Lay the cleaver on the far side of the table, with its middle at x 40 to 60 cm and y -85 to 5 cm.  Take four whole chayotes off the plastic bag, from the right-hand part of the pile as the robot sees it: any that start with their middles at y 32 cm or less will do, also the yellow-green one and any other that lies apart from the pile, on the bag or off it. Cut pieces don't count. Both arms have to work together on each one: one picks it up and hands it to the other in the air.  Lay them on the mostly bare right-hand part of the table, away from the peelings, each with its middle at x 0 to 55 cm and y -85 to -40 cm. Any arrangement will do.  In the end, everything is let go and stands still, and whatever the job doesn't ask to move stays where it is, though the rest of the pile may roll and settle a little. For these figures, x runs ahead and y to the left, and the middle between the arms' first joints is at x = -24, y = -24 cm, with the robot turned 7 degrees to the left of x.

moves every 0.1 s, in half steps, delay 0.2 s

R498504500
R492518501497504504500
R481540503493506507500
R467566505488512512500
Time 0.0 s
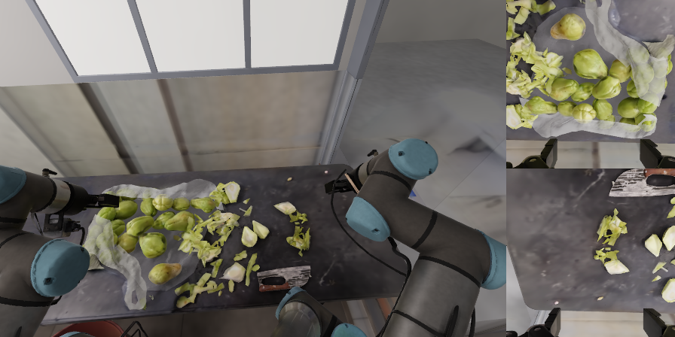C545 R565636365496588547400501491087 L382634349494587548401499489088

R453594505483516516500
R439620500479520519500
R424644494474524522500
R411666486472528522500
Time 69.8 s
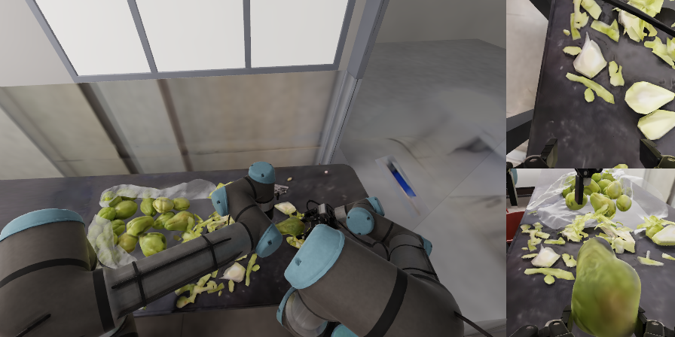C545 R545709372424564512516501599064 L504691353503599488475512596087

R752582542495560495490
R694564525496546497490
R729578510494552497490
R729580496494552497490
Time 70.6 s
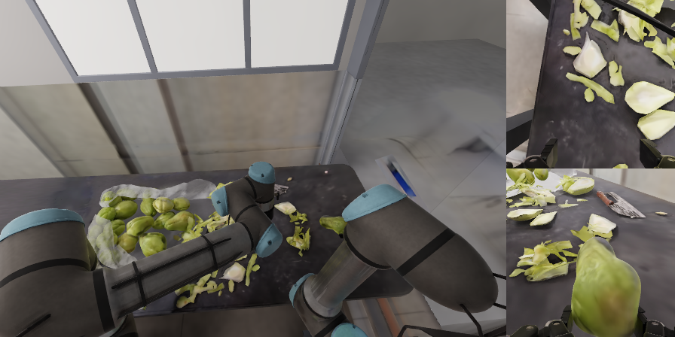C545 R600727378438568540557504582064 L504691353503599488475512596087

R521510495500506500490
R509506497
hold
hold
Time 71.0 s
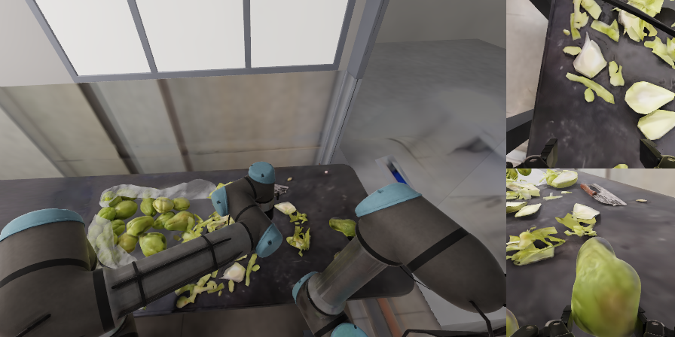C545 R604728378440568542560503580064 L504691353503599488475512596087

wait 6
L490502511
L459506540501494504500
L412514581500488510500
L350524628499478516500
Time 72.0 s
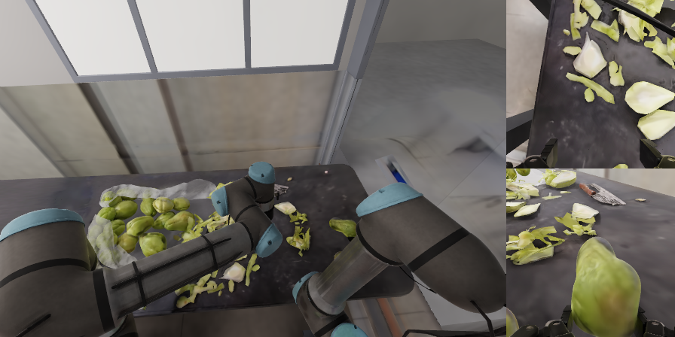C545 R604729377440568542560504580064 L502691354503599488475512596087

L285530664499470520500
L314526638497474518500
L264530648495470519500
L319522607495478515500
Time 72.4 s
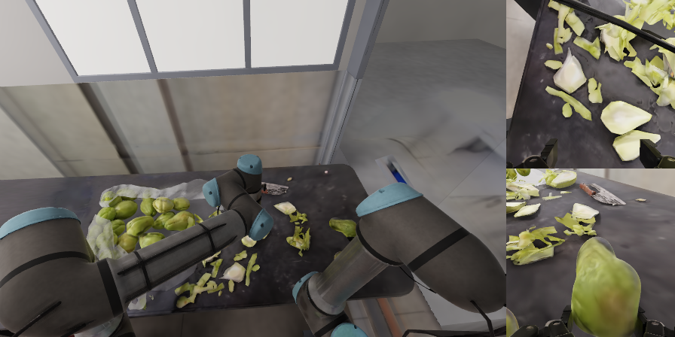C545 R604729377440568542560504580064 L482694371497599487464511593087

L261528616493472519500
L314520584495478515500
L246526591491470519500
L301520565492478513500
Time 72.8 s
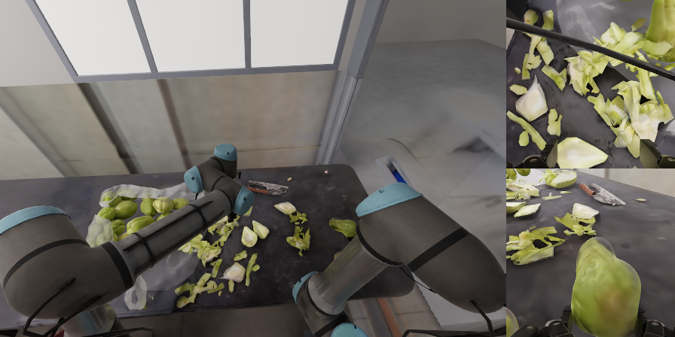C545 R604729378440568542560504580064 L460697383492598485455510589087

L236524565487470516500
L296518546490478513500
L239524537487472516500
L300518525490480513500
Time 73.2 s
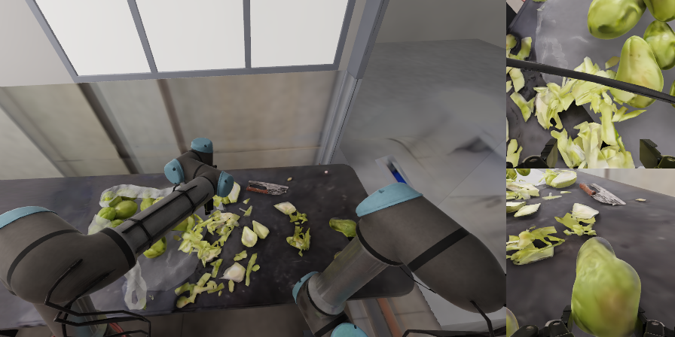C545 R604728378440568542560504580064 L432700391487597480445510583087

L253522511486474512500
L229522495484472512500
L279518491486478510500
L275516478485478508500
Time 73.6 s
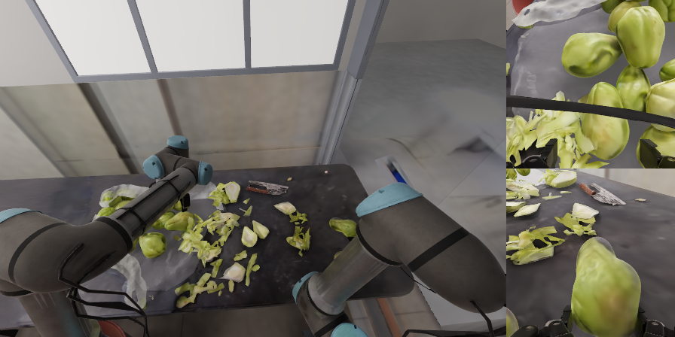C545 R604729378440568542560504580064 L401703394484595472435511575087

L300514472485480508500
L336512472487484506500
L384508479491488505500
L429504487496492501500
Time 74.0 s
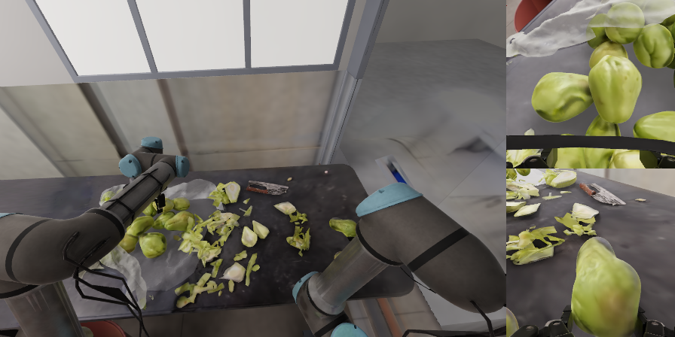C545 R604729378440568542560504580064 L379704392484593466429513569087

L462502494
L480500497
L490500498
L496500501
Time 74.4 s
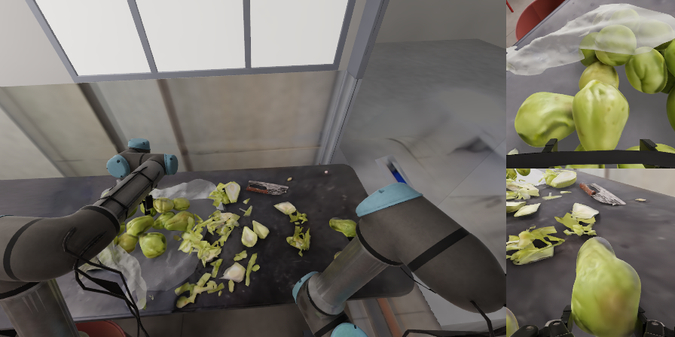C545 R604728378440568542560504580064 L370705390484592463427514567087

hold
hold
hold
hold
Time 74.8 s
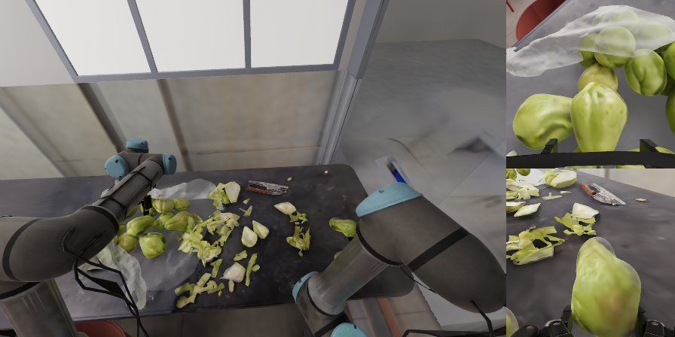C545 R604729378440568542560504580064 L370705390485592464427514567087

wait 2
R500502500 L500502498
R500506500 L500506498
R500514500 L499514496
R500522500 L499522494
R500528500 L497530491
R500532500 L497534491
R500530500 L497538491
R498528500 L495540491
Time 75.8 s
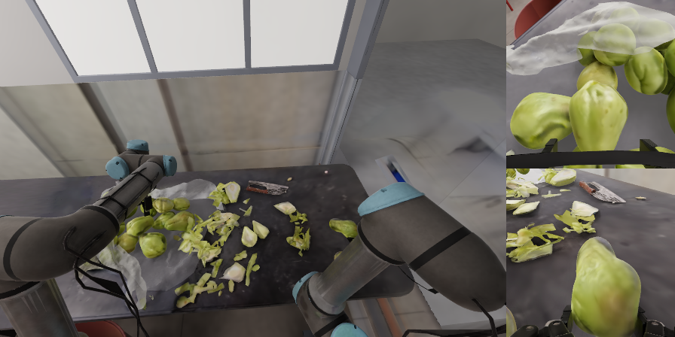C545 R604731378440568542560504580064 L370708390485592464427514567087

R498524500 L495540491
R498518500 L495540491
R498514500500500502524 L496540489
R498510500500500502524 L494540489
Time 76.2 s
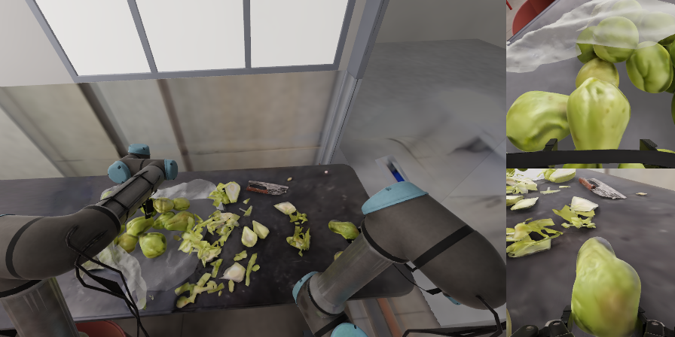C545 R604734378440568542560504580064 L369712389485592464427514567087

R498506500500500500524 L494540489
R500504500500500500524 L494540489
R500500498500500500521 L494538489
R500498498 L494538489
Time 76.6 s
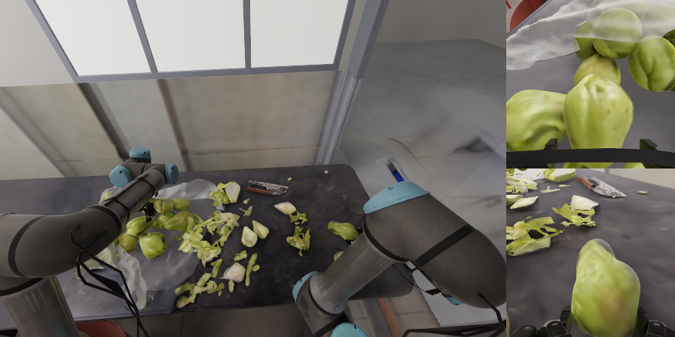C545 R604735378440568542560504580085 L369717388485592464427514567087

R503490496 L492538487
R505484495 L492538487
R507478495 L492536485
R511474494 L492536485
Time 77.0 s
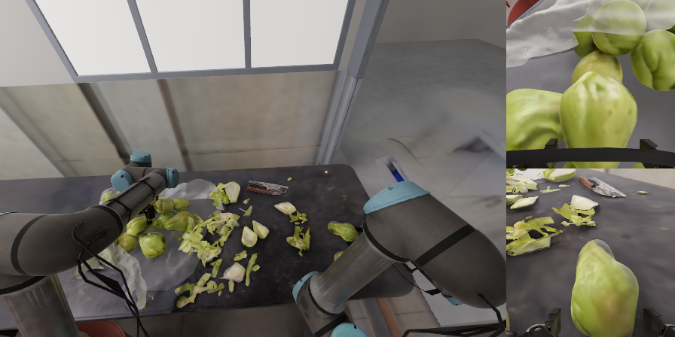C545 R604735377439567542560504580087 L369721387485592464427514567087

R511472494 L492530487
R511470494 L494524489
R513470494 L495518491
R513468494 L495512493
